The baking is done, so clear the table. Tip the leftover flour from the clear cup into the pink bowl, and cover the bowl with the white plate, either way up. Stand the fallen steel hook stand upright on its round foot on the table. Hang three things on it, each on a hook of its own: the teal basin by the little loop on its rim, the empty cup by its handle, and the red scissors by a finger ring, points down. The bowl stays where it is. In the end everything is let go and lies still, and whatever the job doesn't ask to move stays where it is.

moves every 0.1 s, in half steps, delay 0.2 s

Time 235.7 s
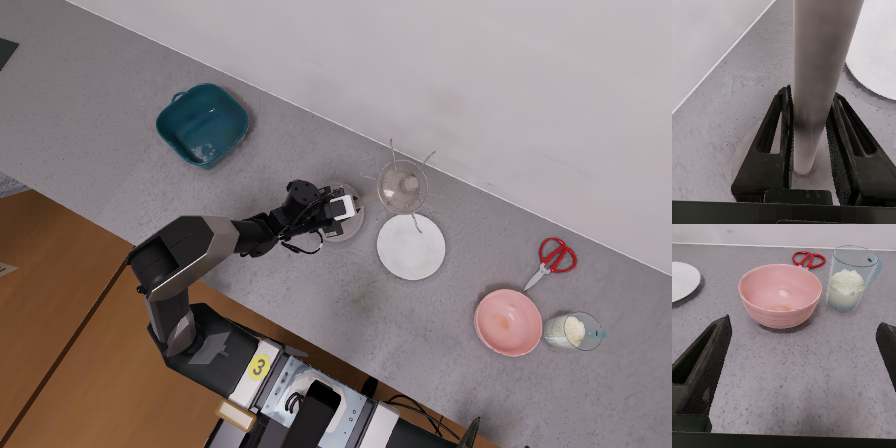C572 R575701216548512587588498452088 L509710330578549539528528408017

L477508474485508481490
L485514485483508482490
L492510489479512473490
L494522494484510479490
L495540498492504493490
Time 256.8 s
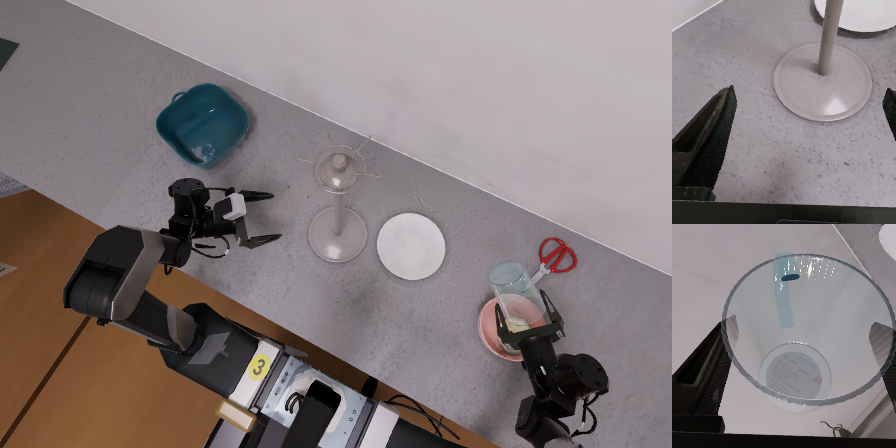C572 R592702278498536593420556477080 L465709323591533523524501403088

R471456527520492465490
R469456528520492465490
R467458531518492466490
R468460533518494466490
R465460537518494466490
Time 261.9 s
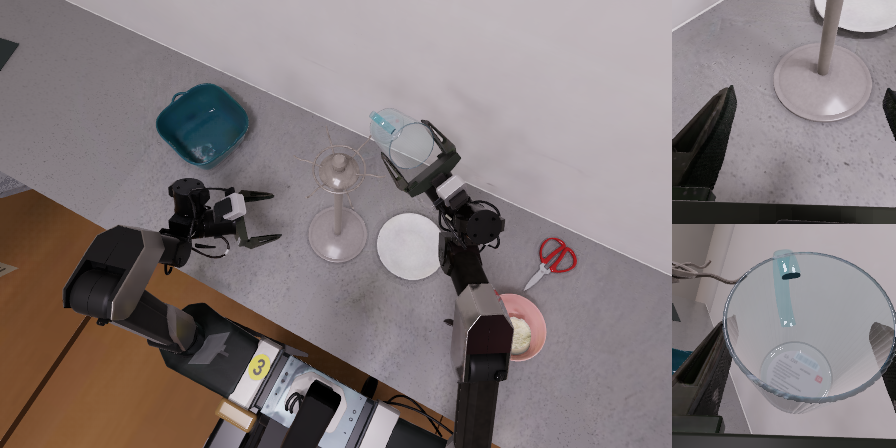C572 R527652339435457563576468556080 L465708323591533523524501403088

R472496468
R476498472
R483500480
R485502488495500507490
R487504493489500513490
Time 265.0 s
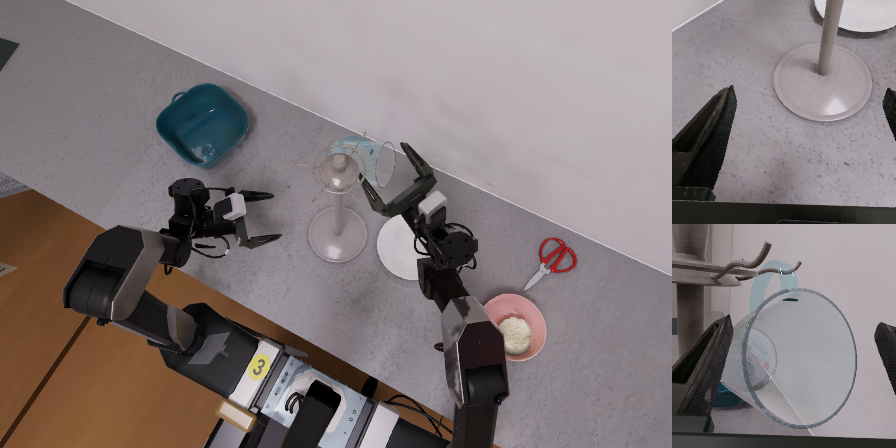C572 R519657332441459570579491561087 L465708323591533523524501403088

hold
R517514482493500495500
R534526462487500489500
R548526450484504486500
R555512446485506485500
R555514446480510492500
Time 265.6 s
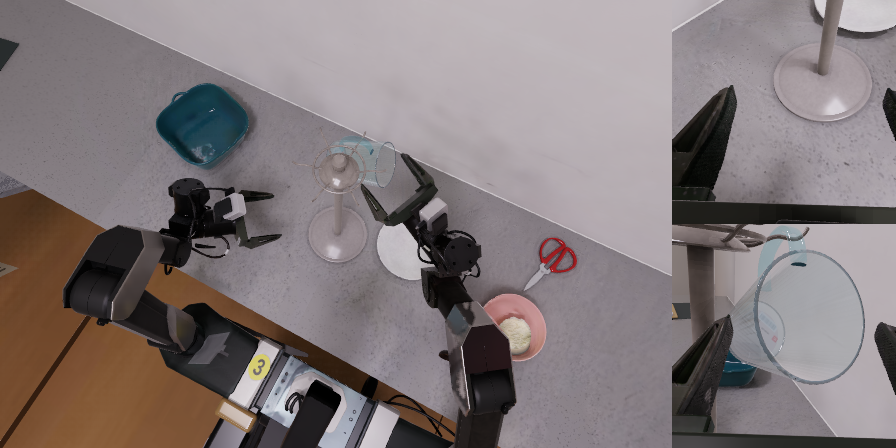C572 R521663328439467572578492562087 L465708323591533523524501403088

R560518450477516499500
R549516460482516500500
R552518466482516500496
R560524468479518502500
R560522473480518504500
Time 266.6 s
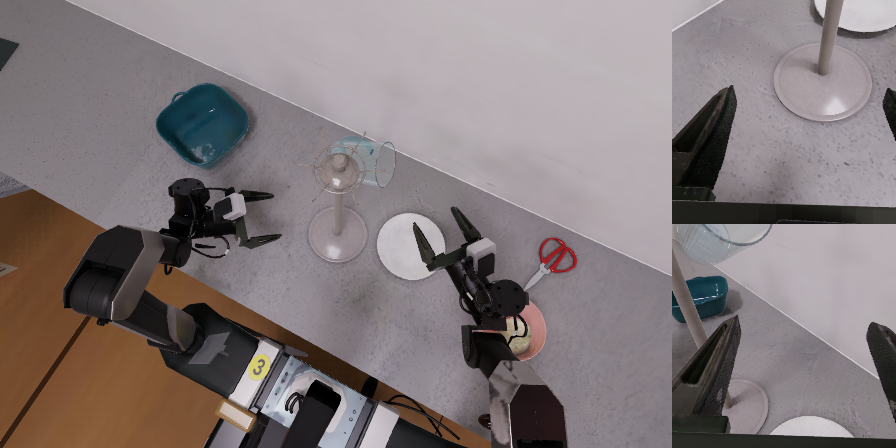C572 R546677312458498591590509542077 L465708323591533523524501403088

R568524480480518504495
R568526480480518504485
R571530481479520502485
R567528481479518502492
R568528482479518502492
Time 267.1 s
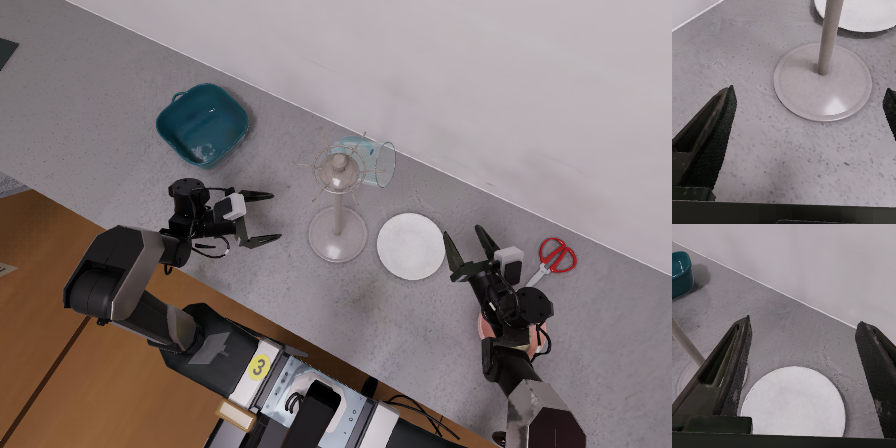C572 R561685307471514595595518526059 L465708323591533523524501403088

R570528483479520502492
R567524485480518501495
R565524486479518502492
R570528488479520502492
R564524489480518501495
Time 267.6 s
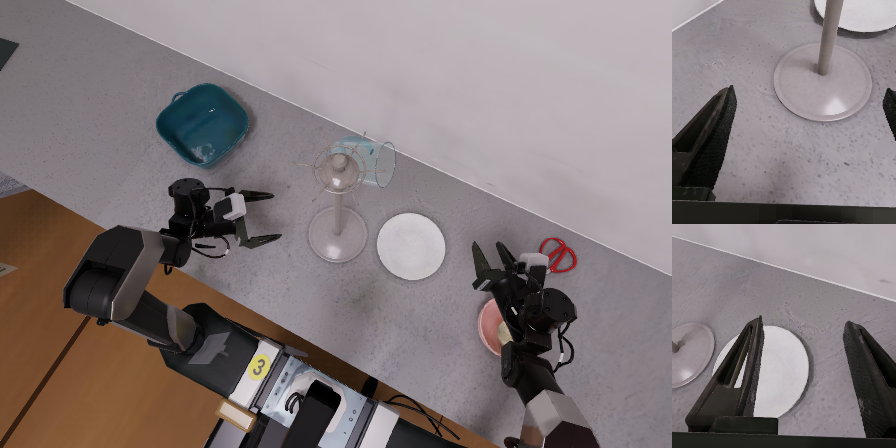C572 R576694303485533593597524508046 L465708323591533523524501403088

R564528489480518501492
R566536488477520503493
R561534491479518502500
R561536491479518502500
R565540491474520502500
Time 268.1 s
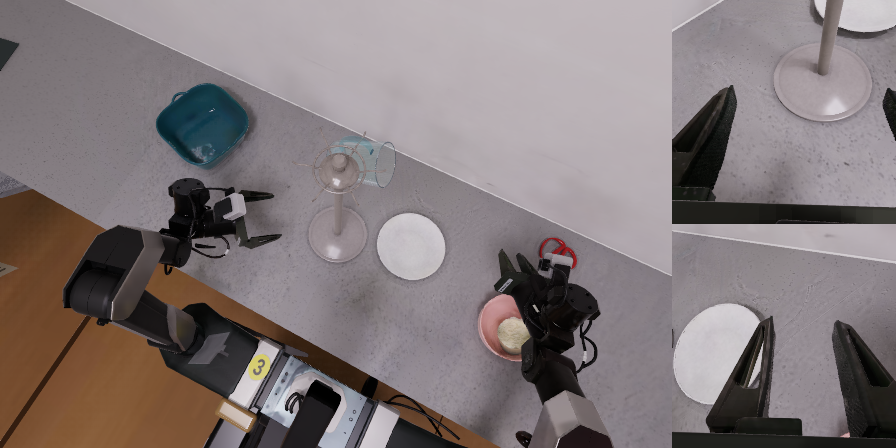C572 R590701300498549587596525488034 L465708323591533523524501403088

R554534492479518502500
R553536493479518502500
R558544490474520502500
R548536493480516504500
R549540494478518505500
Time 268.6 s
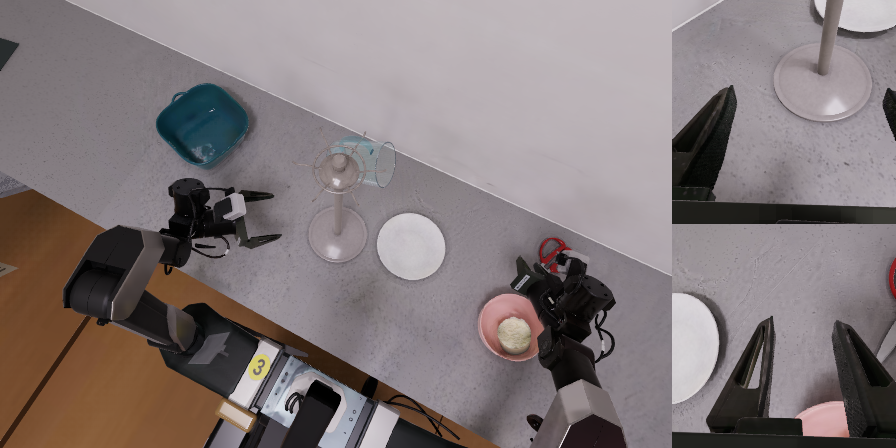C572 R603709298510565575593522469034 L465708323591533523524501403088

R556548491472524503500
R543536495480516501500
R537542497480516504500
R542548494475522504500
R533536498481516503500
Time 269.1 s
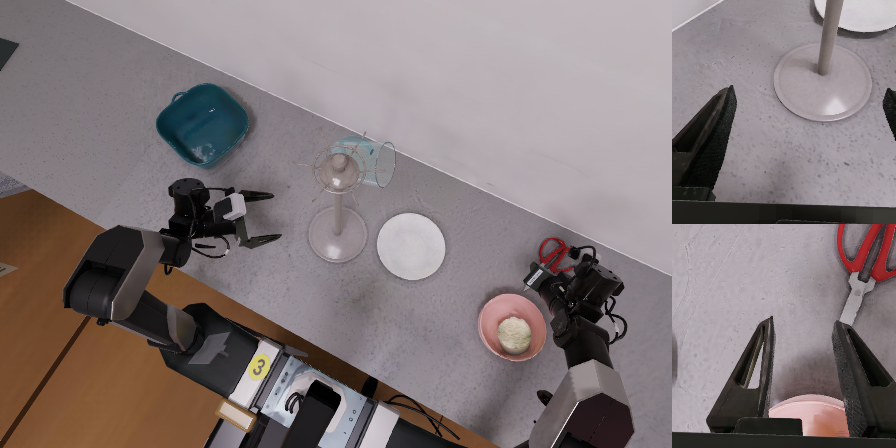C572 R614718296518578560586517452034 L465708323591533523524501403088

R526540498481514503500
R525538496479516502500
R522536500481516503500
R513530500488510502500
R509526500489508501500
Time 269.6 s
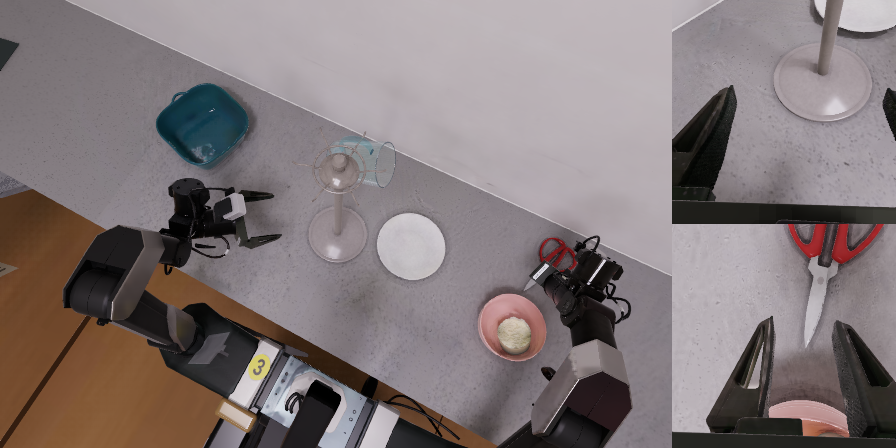C572 R621726295525587542577508437034 L465708323591533523524501403088

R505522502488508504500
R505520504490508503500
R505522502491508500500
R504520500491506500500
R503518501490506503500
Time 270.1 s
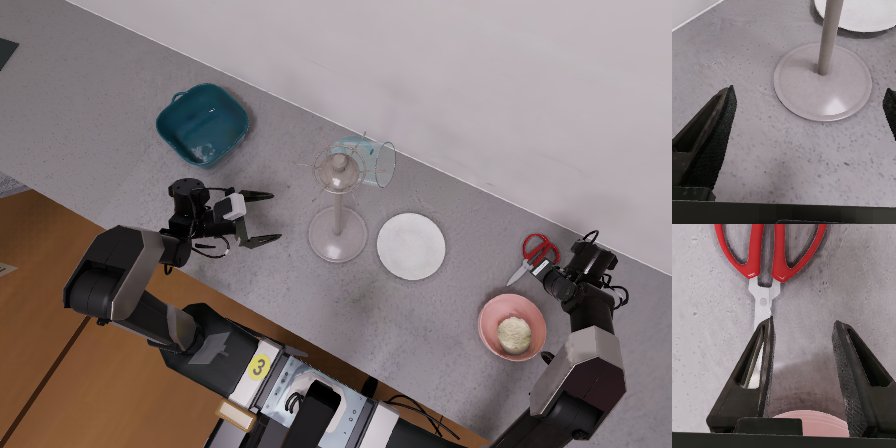C572 R623731294527591533572504431034 L465708323591533523524501403088

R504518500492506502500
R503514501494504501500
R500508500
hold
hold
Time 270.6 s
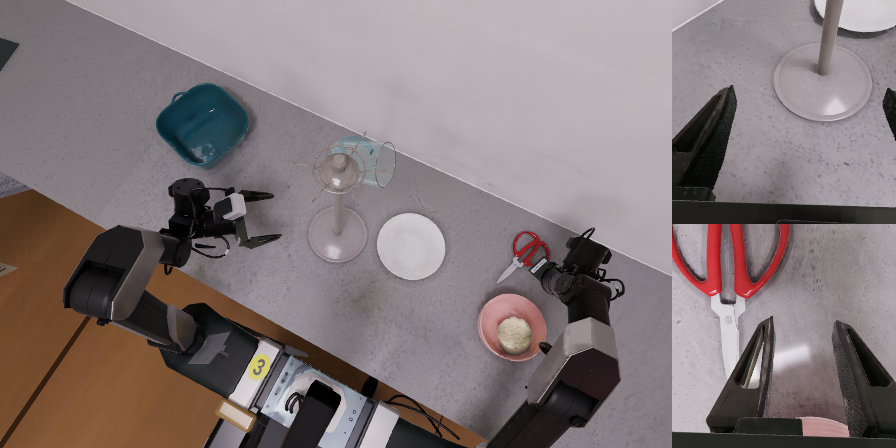C572 R624735294528593526569500427034 L465708323591533523524501403088

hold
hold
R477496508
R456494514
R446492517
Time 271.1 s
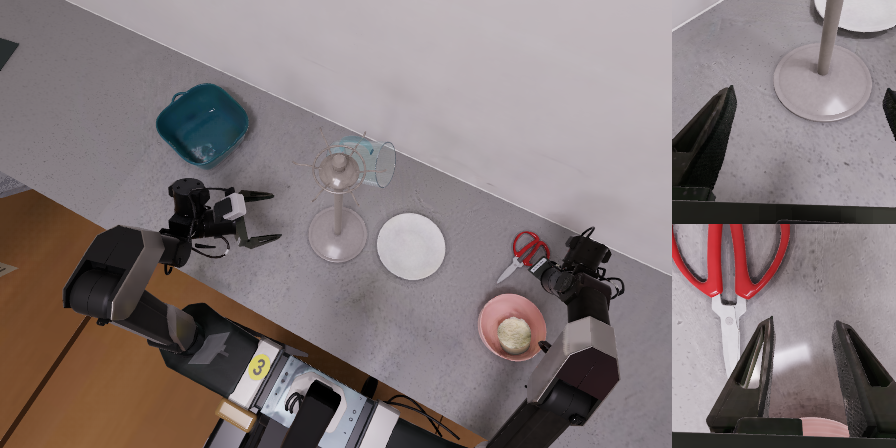C572 R624735295528593525568499427034 L465708323591533523524501403088

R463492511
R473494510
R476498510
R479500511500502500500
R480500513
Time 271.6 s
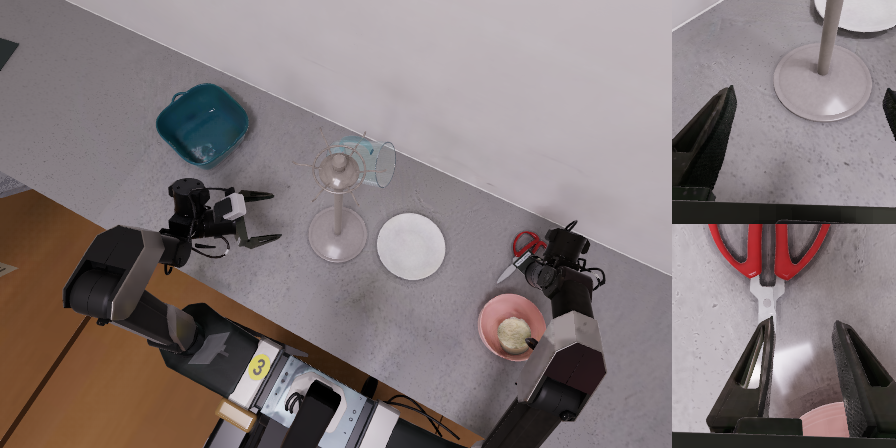C572 R615734298528593525568499427034 L465708323591533523524501403088

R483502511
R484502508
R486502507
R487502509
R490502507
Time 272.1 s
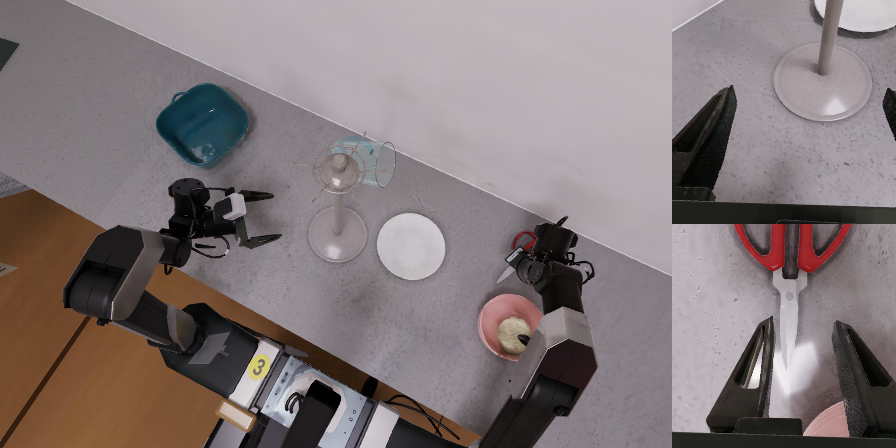C572 R611734300528593525568500426034 L465708323591533523524501403088

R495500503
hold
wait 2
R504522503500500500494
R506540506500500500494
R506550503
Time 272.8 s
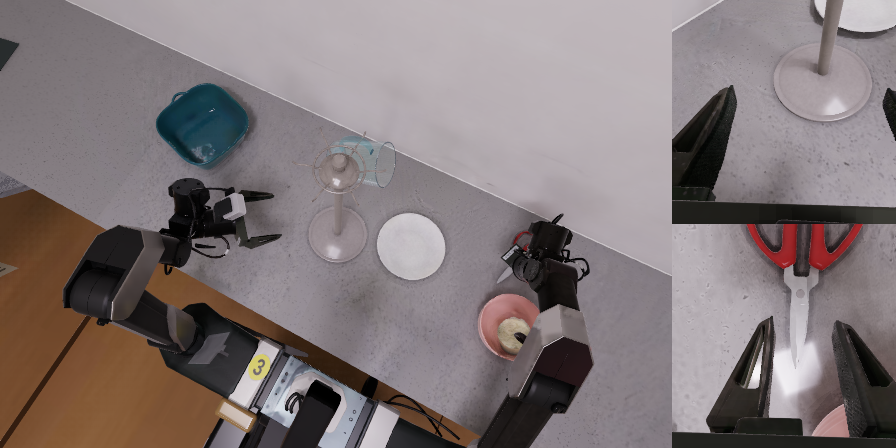C572 R610734301528593525568500427033 L465708323591533523524501403088

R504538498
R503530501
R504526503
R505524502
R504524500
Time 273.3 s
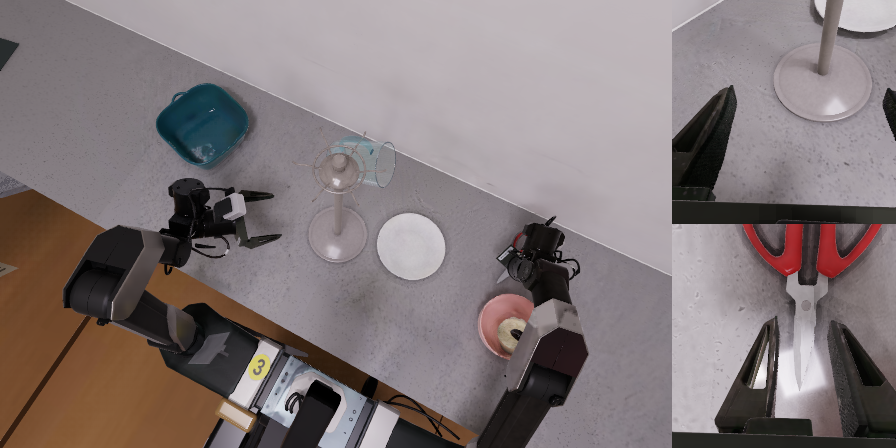C572 R610742303528593525568500427028 L465708323591533523524501403088

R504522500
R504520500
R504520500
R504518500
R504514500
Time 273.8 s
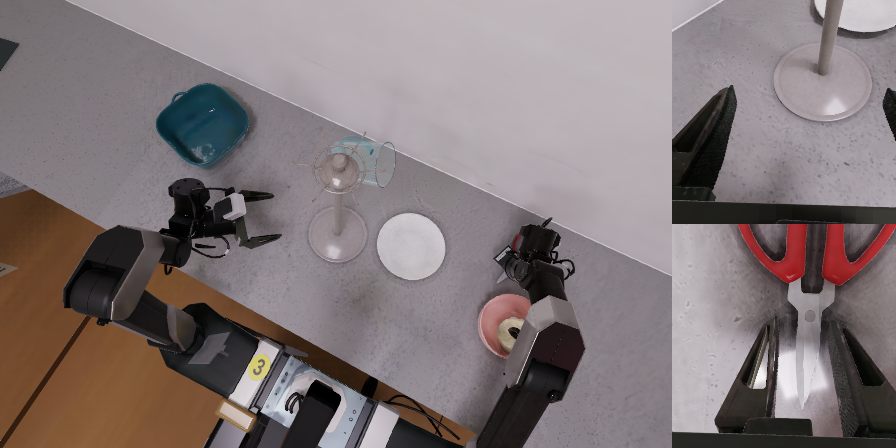C572 R610746303528593525568500427028 L465708323591533523524501403088

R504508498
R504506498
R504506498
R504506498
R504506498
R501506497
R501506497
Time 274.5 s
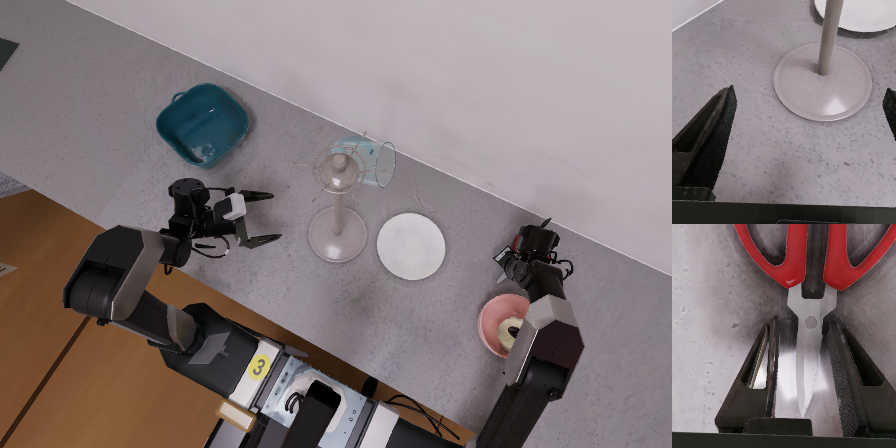C572 R611747304528593526568500427028 L465708323591533523524501403088

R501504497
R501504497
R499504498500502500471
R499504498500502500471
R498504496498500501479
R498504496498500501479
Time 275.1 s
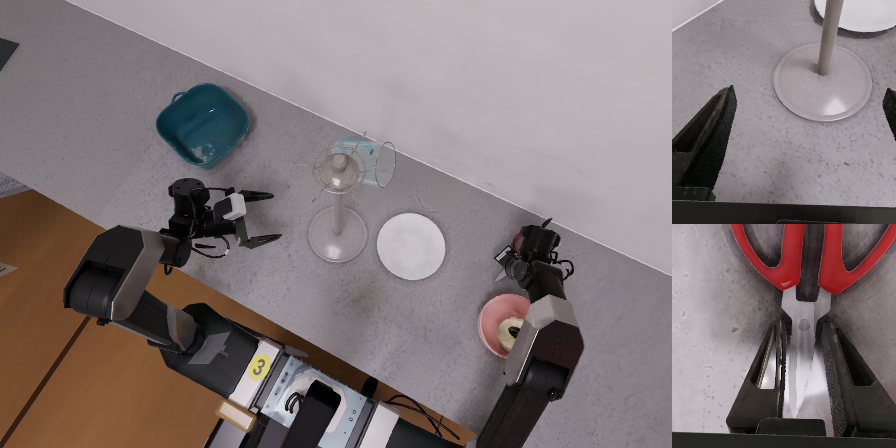C572 R611747304528592526568500427021 L465708323591533523524501403088

R498504496498500501479
R498490496
R498474496
R499452498
R502432504
R504414512508500498490
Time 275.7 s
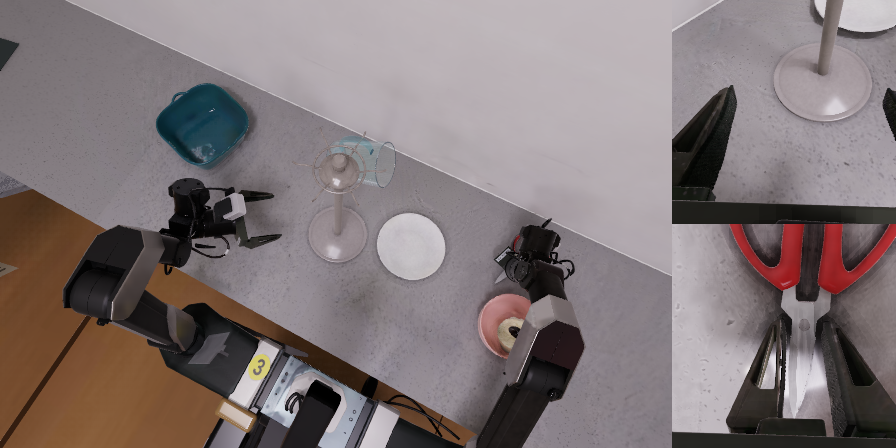C572 R611747302527594523568498427021 L465708323591533523524501403088

R505402518512500496490
R506424520512500496490
R504452516512500496490
R504472512508500498490
R502476508505500497490
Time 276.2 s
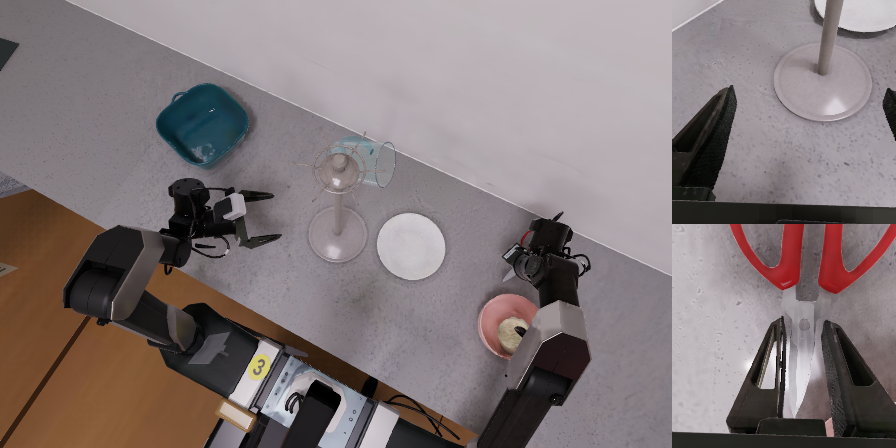C572 R611736302527594522568498426021 L465708323591533523524501403088

R503476510507500496490
R502476512508500498490
R500478509506500499490
R501486506
R499492503
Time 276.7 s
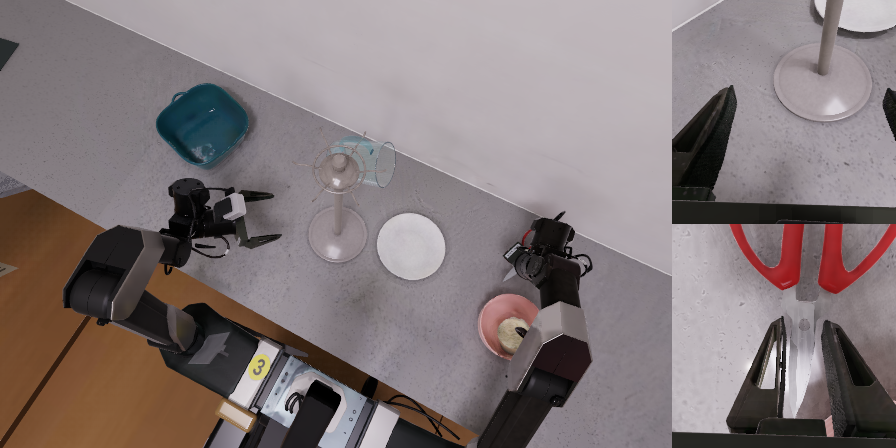C572 R611734302527593523568499426021 L465708323591533523524501403088

hold
hold
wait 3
R496480502511490494490
R493462504520480487490
R481444499526474484490
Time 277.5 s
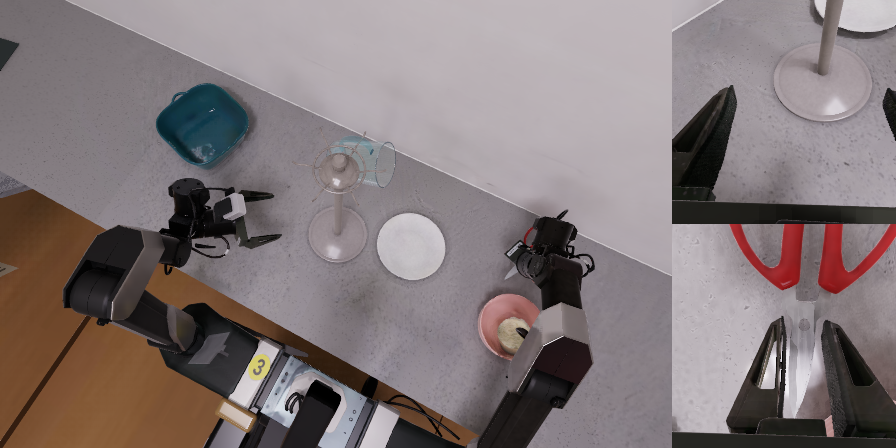C572 R611733303528592526568500427021 L465708323591533523524501403088

R472438499528474485490
R458438497529474487490
R450442495529474487490
R436444491528472485490
R428446488528472485490
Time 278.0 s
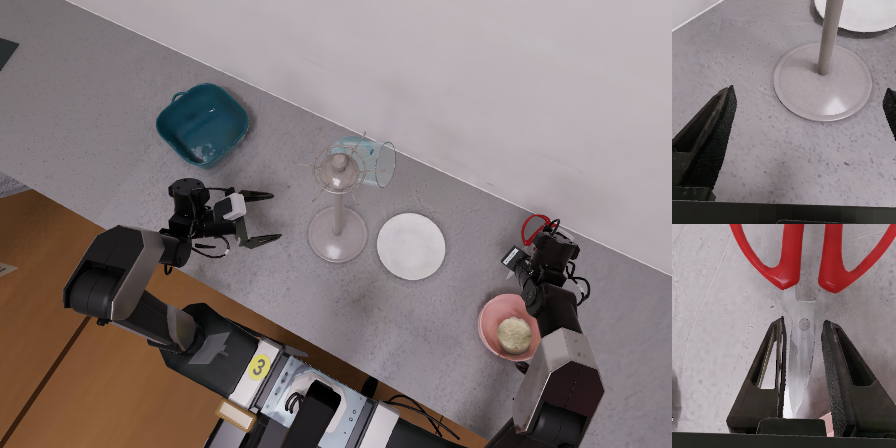C572 R606722304531581550582504443021 L465708323591533523524501403088

R424450488526474489490
R424454488524476490490
R441466491519482492490
R439468491519482492490
R435468492519480490490
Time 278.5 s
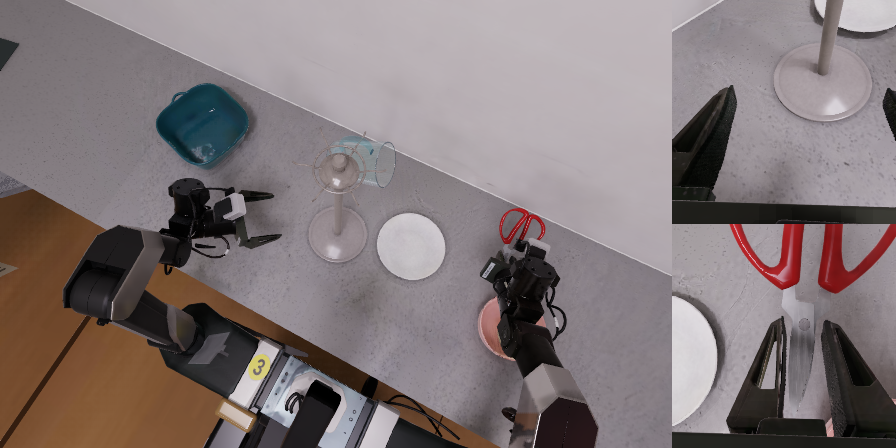C572 R591712302526565571592505462021 L465708323591533523524501403088

R436468491518482491490
R434468490519482492490
R431466489519480490490
R434468490519480490490
R434470490519482490490
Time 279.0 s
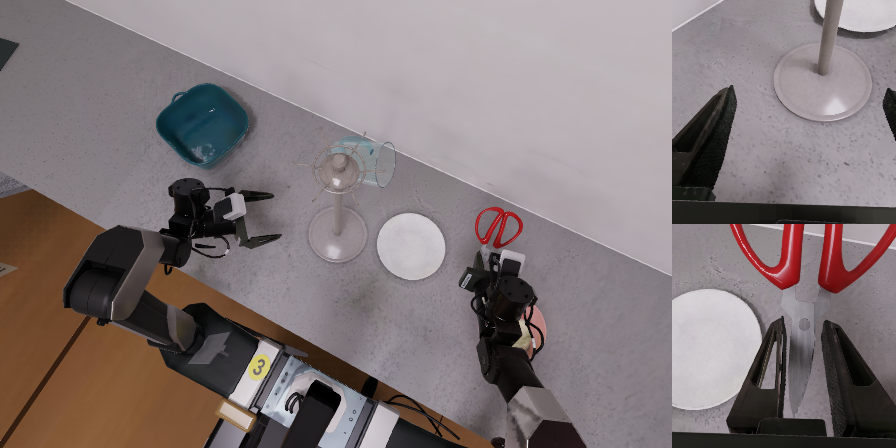C572 R576704300518552584597503477021 L465708323591533523524501403088

R432468491519482490490
R436472491517482493490
R436470491519480492490
R432466491521480489490
R439472491518482491490
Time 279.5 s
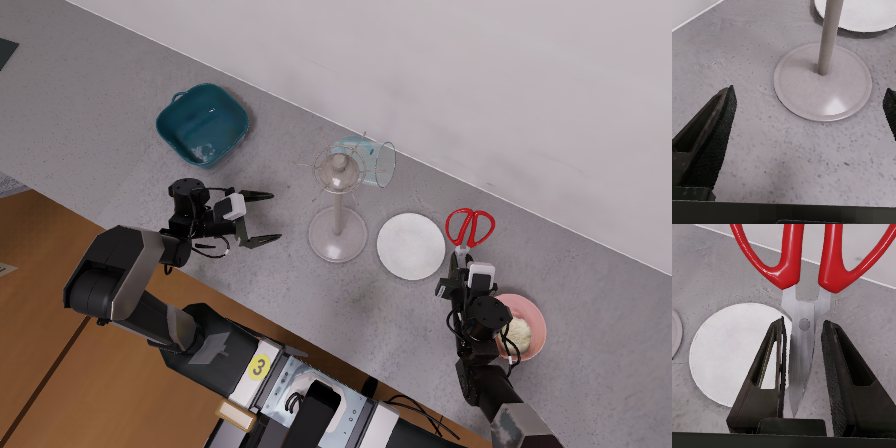C572 R561697298508537593600498492021 L465708323591533523524501403088

R437470492518480491490
R435466492519480490490
R444472493517482493490
R441468495520480492490
R432462495523476488490
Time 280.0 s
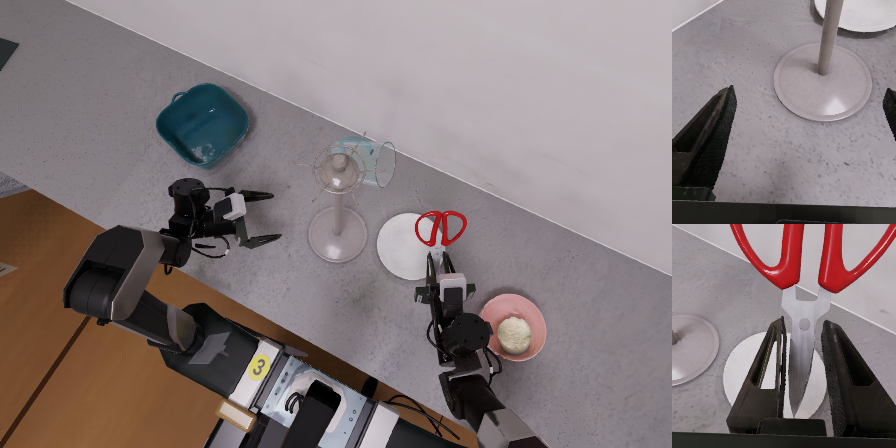C572 R547689297496521598599489506021 L465708323591533523524501403088

R421460496526472489490
R424460497526472489490
R430462501526472489490
R434460503526472489490
R439456505526472489490
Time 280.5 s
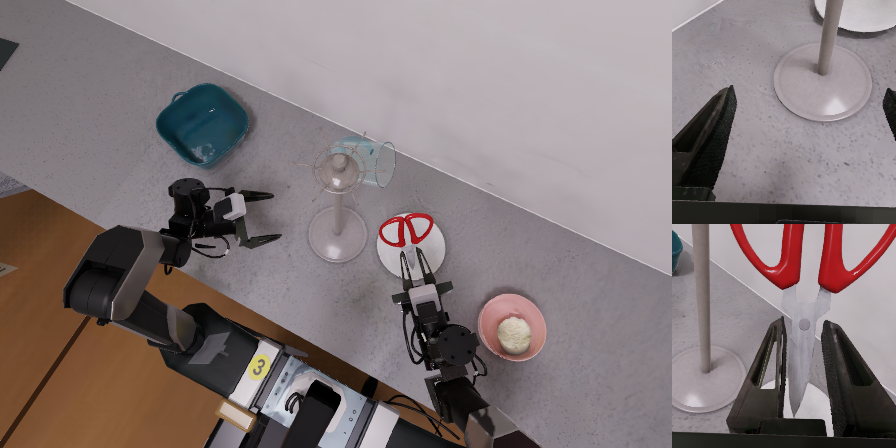C572 R532678296477502597594476523021 L465708323591533523524501403088

R440458507526472489490
R446456508527472490490
R447454512525472491490
R469476510515484494490
R490496507505496497490
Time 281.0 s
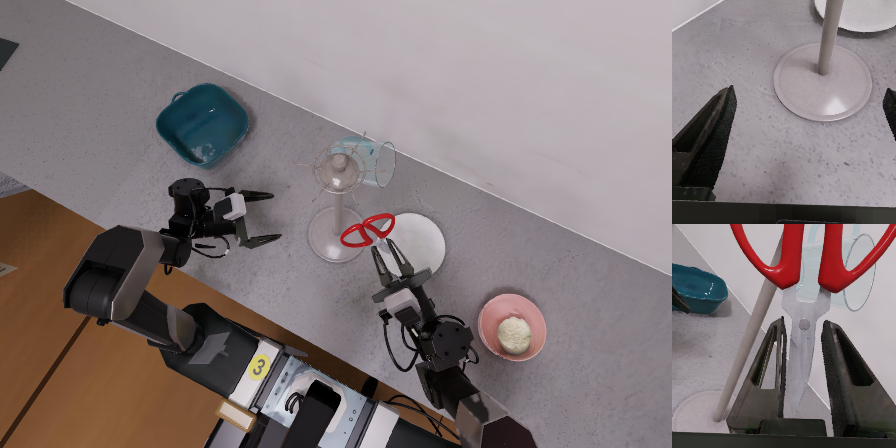C572 R517667297453484587584461538021 L465708323591533523524501403088

R497506504
hold
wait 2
R489504510504498503490
R483506518507496505490
R477512526505496502490
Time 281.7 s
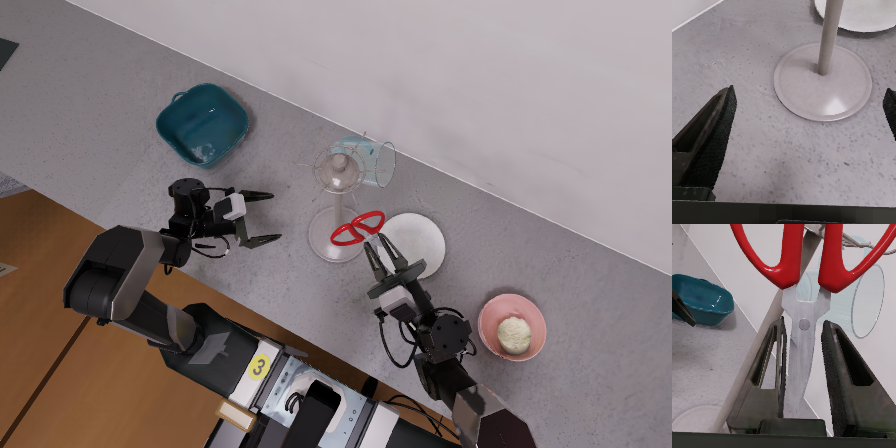C572 R515664298449481584581458540021 L465708323591533523524501403088

R479518529
R484516529
R488516529
R491518525
R493520522
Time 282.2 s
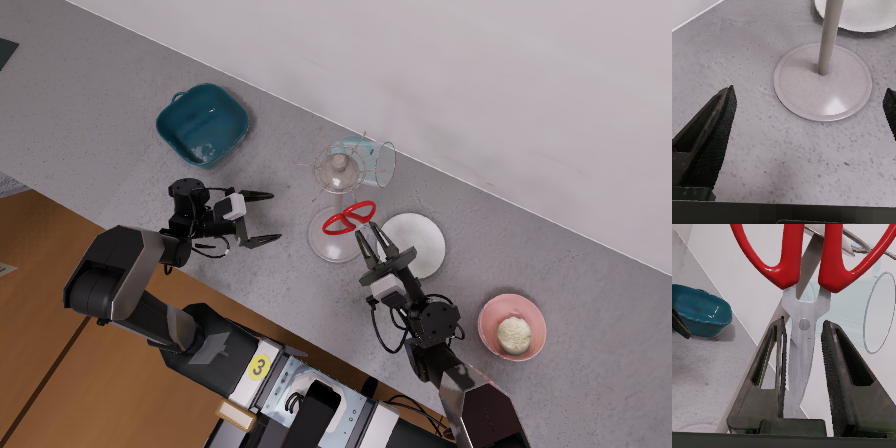C572 R511666304448477582581458540021 L465708323591533523524501403088

R496518518
R499512512
R504510507
R508510507
R512512510
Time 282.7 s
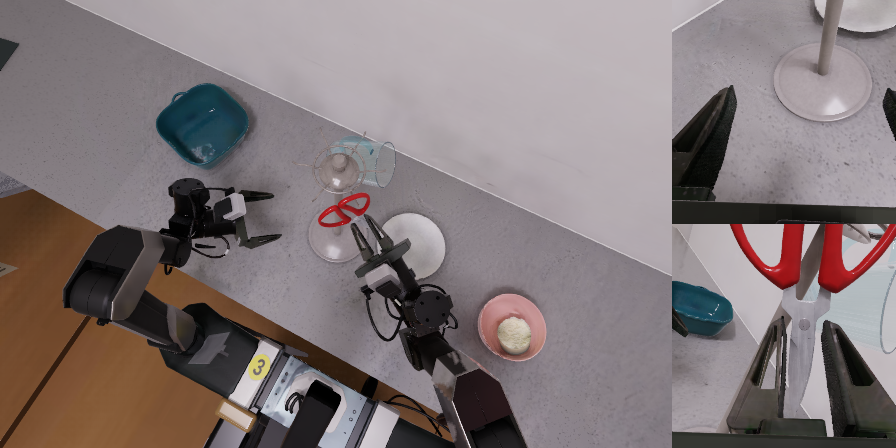C572 R509669308447477582581457540021 L465708323591533523524501403088

R512512510
R508508507
R505504502
hold
hold
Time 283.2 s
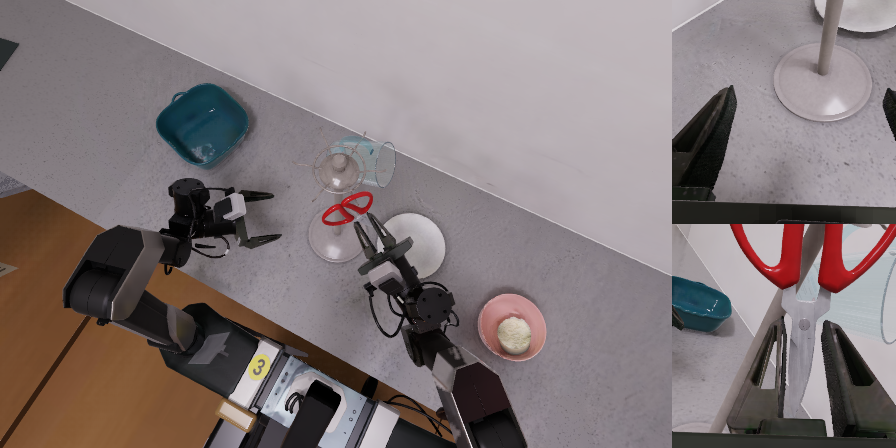C572 R511671309447478582581457540021 L465708323591533523524501403088

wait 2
R507500505498494501490
R512500510500486500490
R519500515500486500490
R523502517497488499490
R522504520497484499490
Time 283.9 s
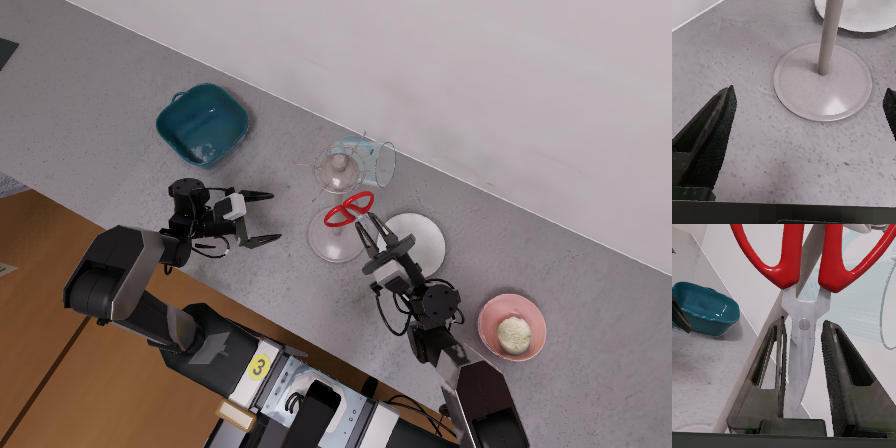C572 R512670310442477578578457546021 L465708323591533523524501403088

R521502523499482498490
R523504526499482498490
R521504527499480498490
R518506526500480500490
R518506526498482501490
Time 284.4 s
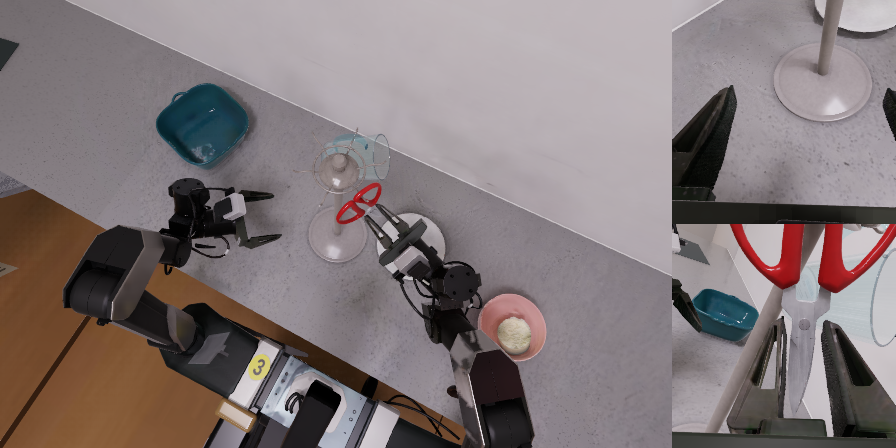C572 R515670313429478566568457559021 L465708323591533523524501403088

R517508527497482499490
R515508528499480498490
R512508527499480498490
R510510528499482498490
R508512528497484499490
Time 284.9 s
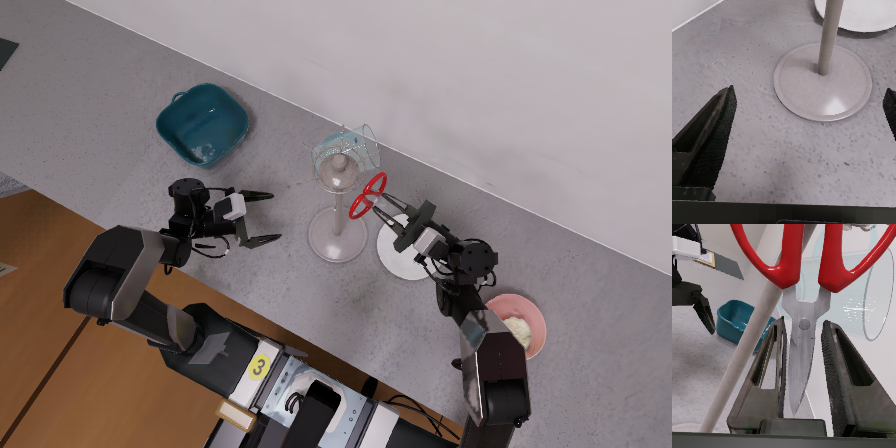C572 R518669318417477551556457571020 L465708323591533523524501403088

R507510526497484499490
R505510518497490499490
R505510518500492500490
R502508517497488499490
R504506516500492500490
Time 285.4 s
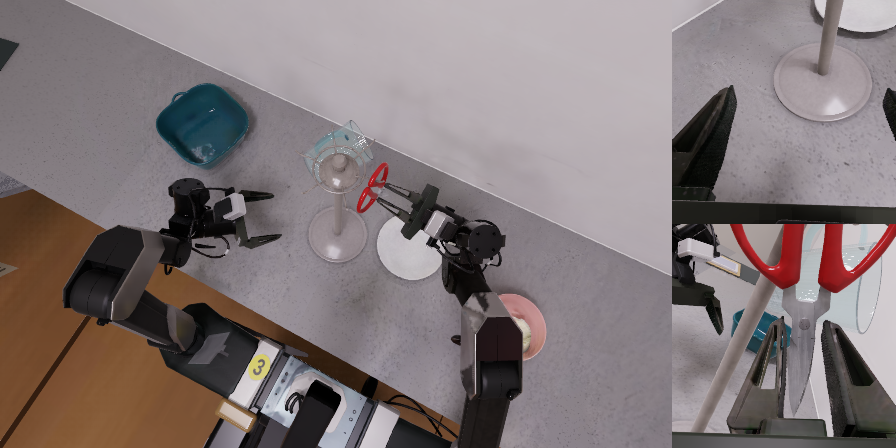C572 R519669322411478539545456578020 L465708323591533523524501403088

R505508518498492501490
R502508517497488499490
R501508515499492498490
R502510512
R501508506
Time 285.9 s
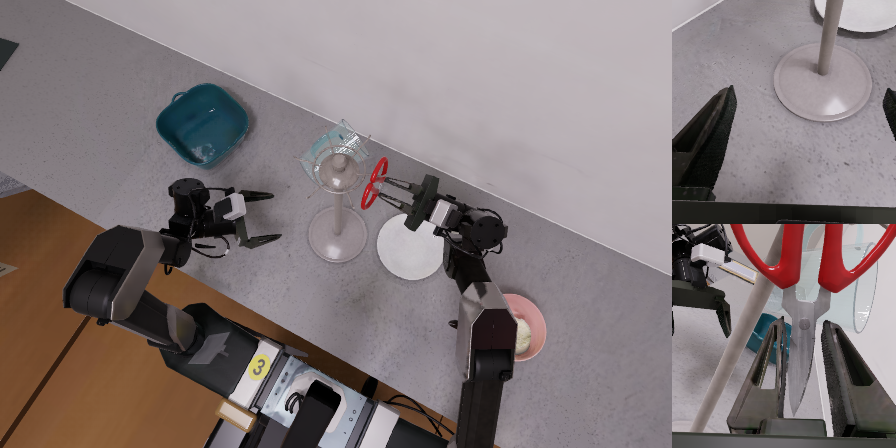C572 R520669324407478530537456582020 L465708323591533523524501403088

R501504502
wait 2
R501506502
R501512502
R501510502500500500526
R500506500500500500526
R500504500500500500521
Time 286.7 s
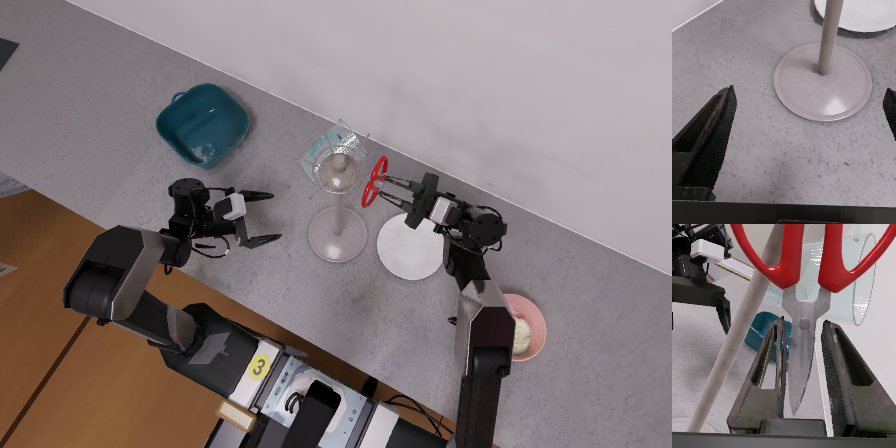C572 R520670325407479530537456582022 L465708323591533523524501403088

R500504500
R498504501
R498504501
R500504500
hold
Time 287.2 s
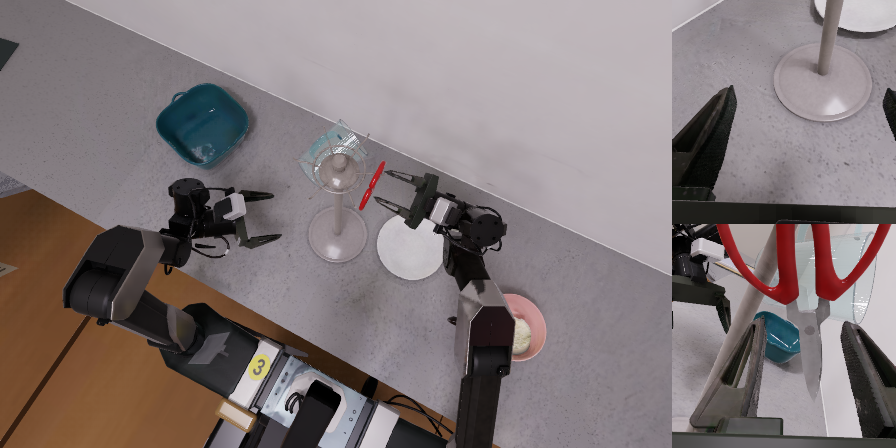C572 R520670325407479530537456582045 L465708323591533523524501403088

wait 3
R526508493496504493500
R551514485494508485500
R568514475492520480500
R571504467493530479500
R555508459493532479500
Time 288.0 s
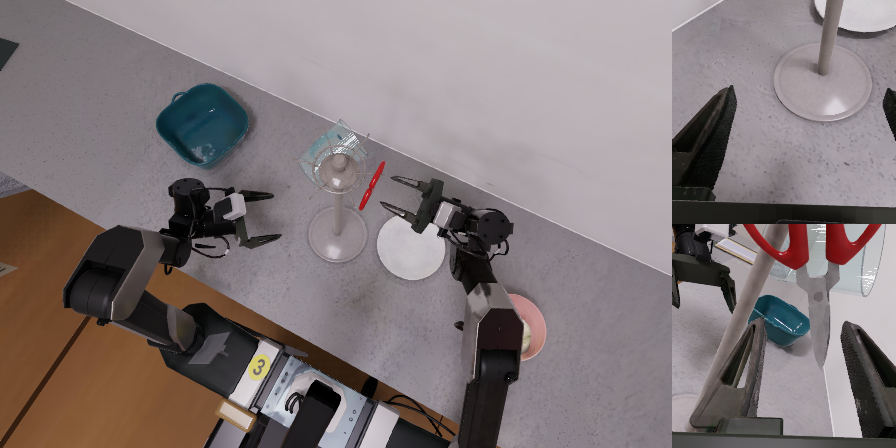C572 R525676324407486534537456582045 L465708323591533523524501403088

R543512457497530477500
R530526455496528475500
R525532453495528473500
R518538452497526472494
R513540452497524472494
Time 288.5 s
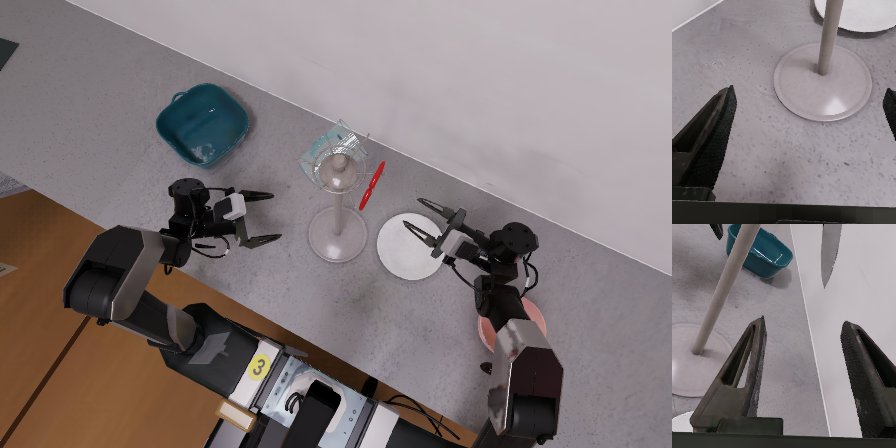C572 R536685316418507557547449573045 L465708323591533523524501403088

R509546452497522472494
R506550452498522470500
R502552452499520469495
R497552452499518469500
R495552453499518469495
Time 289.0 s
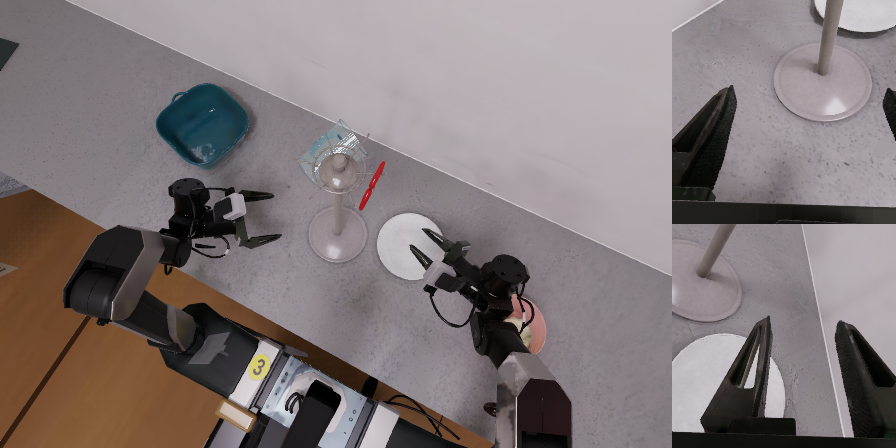C572 R541698306438529573547439563037 L465708323591533523524501403088

R494554454499516469500
R492556455498516467494
R492558455498516467500
R490558455497514468500
R490560460497514468500
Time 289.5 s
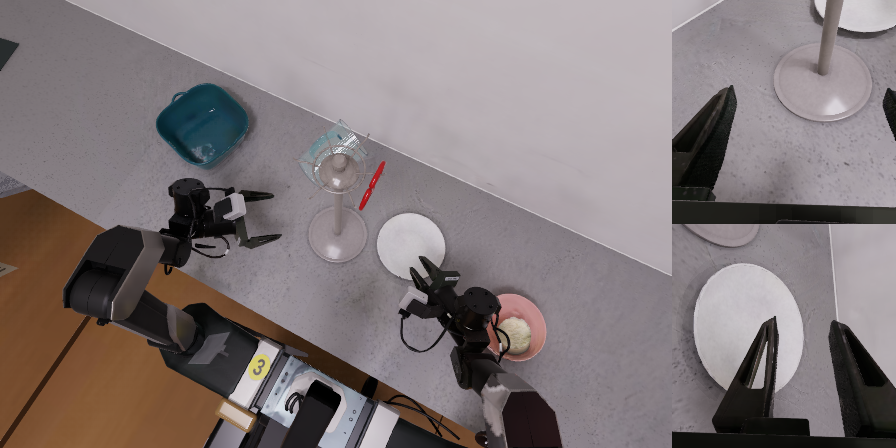C572 R543713296464544582538426556029 L465708323591533523524501403088

R490558464497512468500
R488558468496510471500
R489544479496506480500
R490536485495506482500
R494532489496508480500
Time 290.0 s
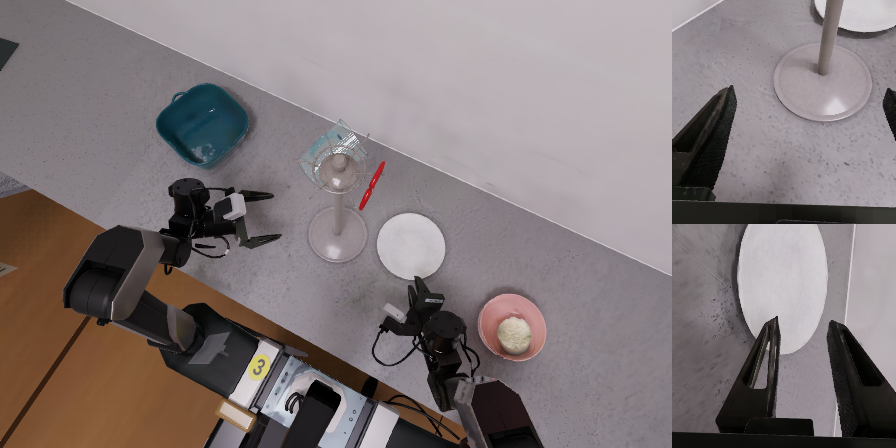C572 R543725289488552585524419553028 L465708323591533523524501403088

R493530490497506481500
R493526490497504486500
R496522497497506486500
R497518504497506486500
R497516506497506486500
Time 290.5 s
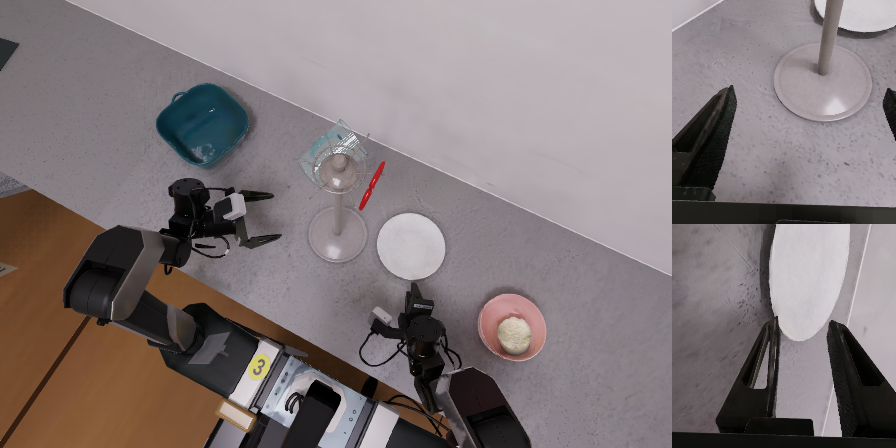C572 R543731286503554584516417553028 L465708323591533523524501403088

R496514509499506485500
R494514506498506488500
R493510504497502495500
R494504501
hold
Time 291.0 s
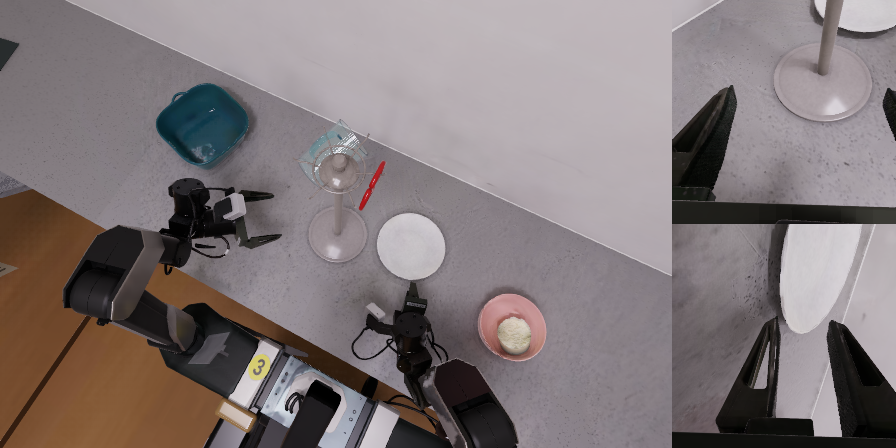C572 R543735287514554583509416554028 L465708323591533523524501403088

hold
R496516514
R492532524
R495544530
R495546530
R502532530
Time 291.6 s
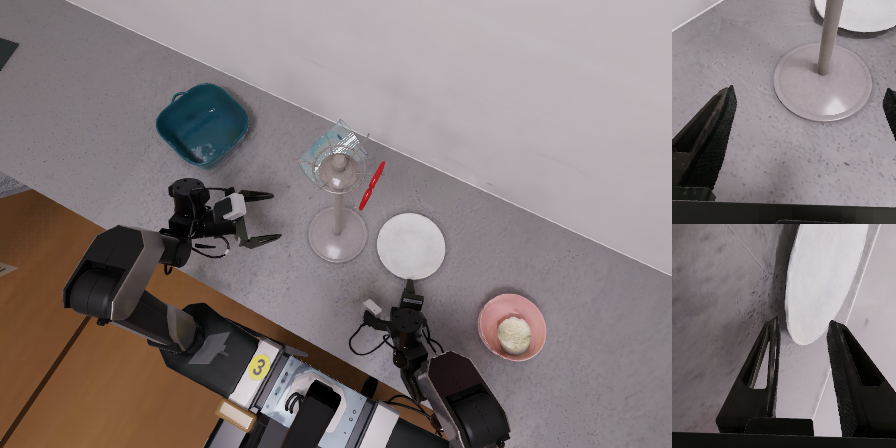C572 R542738290514554583509416554028 L465708323591533523524501403088

R504518529
R506508528
R506504528
R507504517500500500472
R506502506500500500472
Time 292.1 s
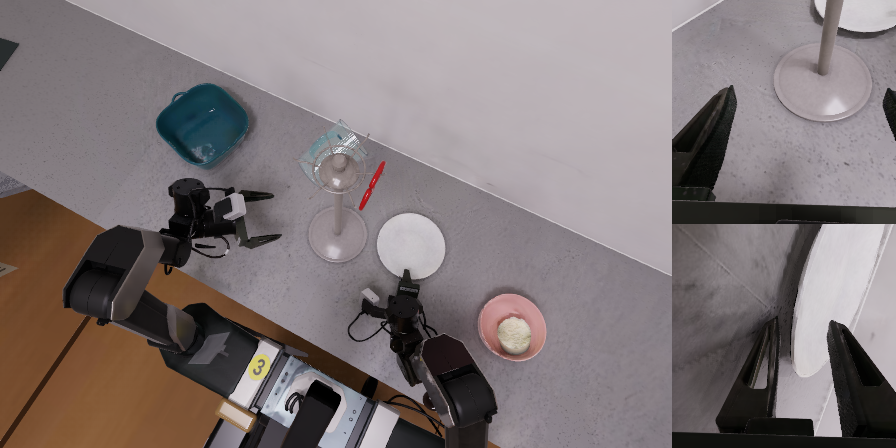C572 R542743297514554583509416554028 L465708323591533523524501403088

R503502501499500498485
hold
hold
hold
R502476499
